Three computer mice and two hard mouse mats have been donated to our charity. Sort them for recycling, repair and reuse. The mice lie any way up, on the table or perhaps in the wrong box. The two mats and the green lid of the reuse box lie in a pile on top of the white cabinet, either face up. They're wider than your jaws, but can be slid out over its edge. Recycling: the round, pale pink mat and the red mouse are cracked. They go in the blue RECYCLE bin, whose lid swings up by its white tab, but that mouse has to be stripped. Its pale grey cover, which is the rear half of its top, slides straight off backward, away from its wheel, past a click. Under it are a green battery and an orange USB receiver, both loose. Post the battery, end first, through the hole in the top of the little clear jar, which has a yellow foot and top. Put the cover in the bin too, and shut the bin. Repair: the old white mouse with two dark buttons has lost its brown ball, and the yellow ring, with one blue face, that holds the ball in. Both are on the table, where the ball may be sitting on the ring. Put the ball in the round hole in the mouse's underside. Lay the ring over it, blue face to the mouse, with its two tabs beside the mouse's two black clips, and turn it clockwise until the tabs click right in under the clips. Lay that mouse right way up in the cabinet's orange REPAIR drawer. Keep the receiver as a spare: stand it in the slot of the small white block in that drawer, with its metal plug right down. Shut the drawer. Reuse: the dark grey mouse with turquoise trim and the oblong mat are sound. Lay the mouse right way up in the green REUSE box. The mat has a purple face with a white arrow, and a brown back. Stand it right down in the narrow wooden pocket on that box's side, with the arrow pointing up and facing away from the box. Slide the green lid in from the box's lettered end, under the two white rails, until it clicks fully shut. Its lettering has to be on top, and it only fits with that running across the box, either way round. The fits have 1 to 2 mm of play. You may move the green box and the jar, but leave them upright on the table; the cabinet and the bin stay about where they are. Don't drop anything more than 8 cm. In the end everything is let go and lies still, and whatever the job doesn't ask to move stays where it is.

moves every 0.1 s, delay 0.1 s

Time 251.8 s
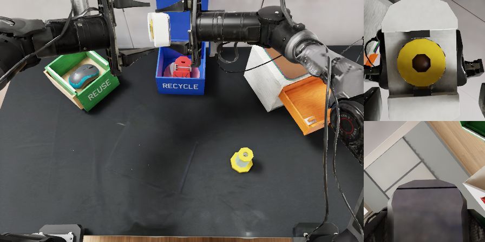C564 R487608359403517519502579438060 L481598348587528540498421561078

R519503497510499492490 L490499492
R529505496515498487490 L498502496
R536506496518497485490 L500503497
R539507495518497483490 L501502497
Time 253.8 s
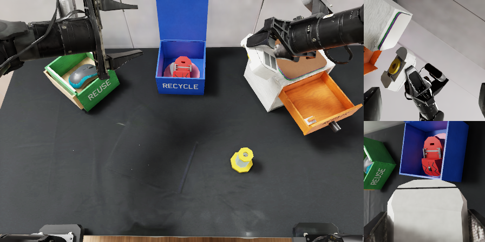C564 R543617351436568536576564512060 L477597346587529540498421561078

R538511494508496483490
R532510495507497485490
R536511495507497484490
R540512495508497482490
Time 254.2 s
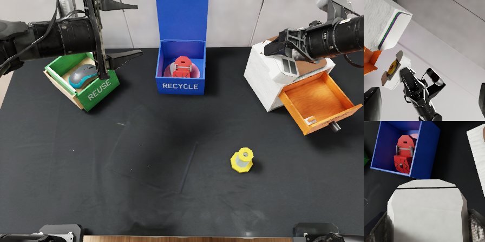C564 R552619349446574539584551520060 L477597346587529540498421561078

R535510497507498485490
R538511498507498483490
R541513498507497482490
R537511498506497484490
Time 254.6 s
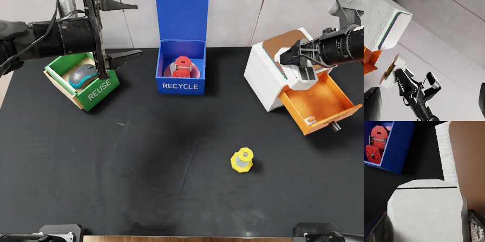C564 R564622346458580542590533528060 L477597346587529540498421561078

R539514497506497483490
R539516497506497483490
R537516497505497483490
R532517499504497486490
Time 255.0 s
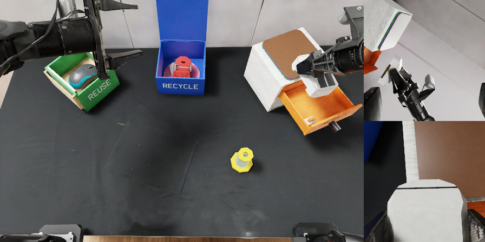C564 R573626345467584543593519533060 L477597346587529540498421561078

R526517500504498489490
R521516500503498491490
R518514501503499492490
R516512501503499493490
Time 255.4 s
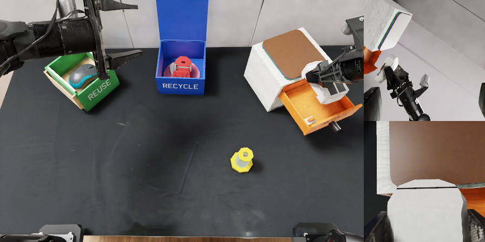C564 R580631344475586545592508537060 L477597346587529540498421561078

R515510501502500494490
R514509501502500494490
R513509501502500495490
R513510501502500495490
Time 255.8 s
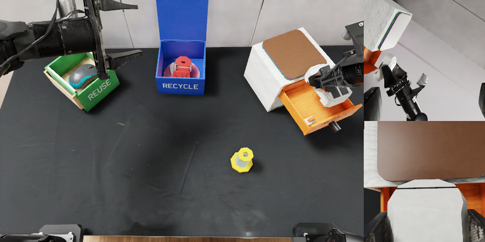C564 R582634343477586545592504538060 L477597346587529540498421561078

R512509501501500495490
R510507502501500496490
R509505502501500497490
R508505502
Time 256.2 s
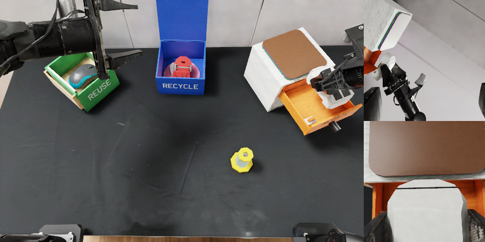C564 R584635343479586546592502539060 L477597346587529540498421561078

R507505502
R506505502
R506505502
R505504502
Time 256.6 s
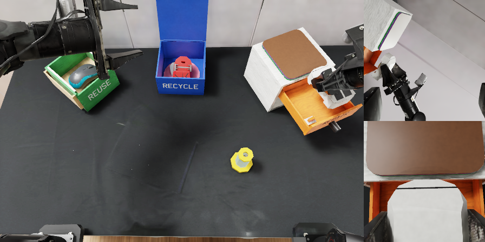C564 R585635343479586546592501540060 L477597346587529540498421561078

R503503501
R502502500
hold
hold
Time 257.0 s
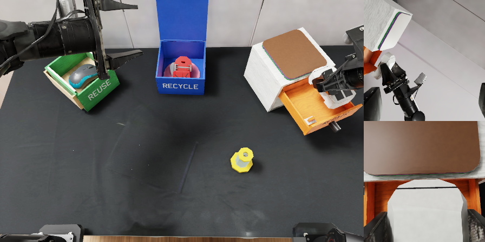C564 R585636344481586547592500539060 L477597346587529540498421561078

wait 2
R500511500
R500522499
R500528499
R499526501
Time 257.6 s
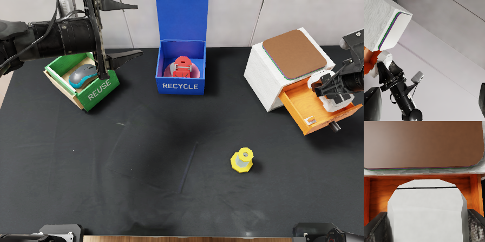C564 R586641343481587546592499540060 L477597346587529540498421561078

R499520502
R499515503
R499512502
R499510502
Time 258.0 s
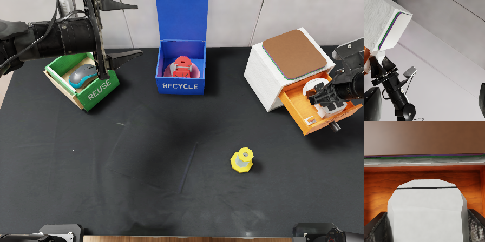C564 R586648343481587546592499540060 L477597346587529540498421561078

R499509501
R499506501
R499506501
R499506501
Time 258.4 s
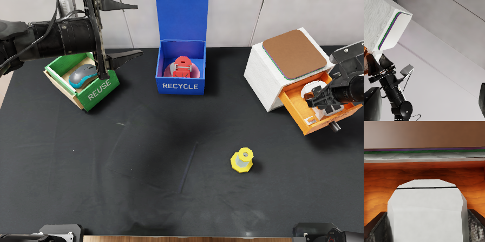C564 R586651343481587546592499540060 L477597346587529540498421561078

R499508501
R499506500
R499503500
R498501500
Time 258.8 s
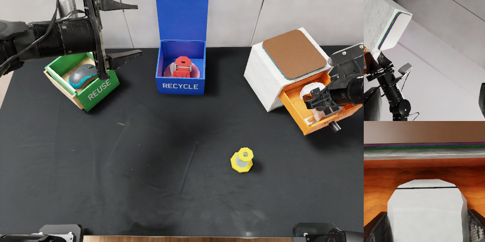C564 R586653343481586547592499540060 L477597346587529540498421561078

hold
hold
hold
R499501500499501501514
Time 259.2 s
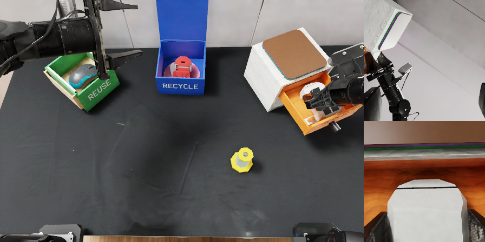C564 R586653343481586547592499539060 L477597346587529540498421561078

R499500500499500501512
R499500500499500501507
hold
hold
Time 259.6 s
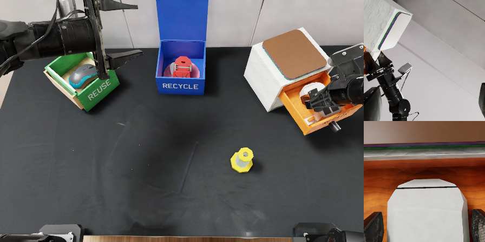C564 R586653343481586547592499539071 L477597346587529540498421561078

hold
hold
hold
R499485499
R500471499
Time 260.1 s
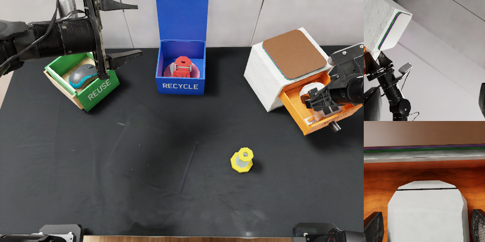C564 R586653344480586547592500539071 L477597346587529540498421561078

R500458499
R500452498
R500466498
R500482498
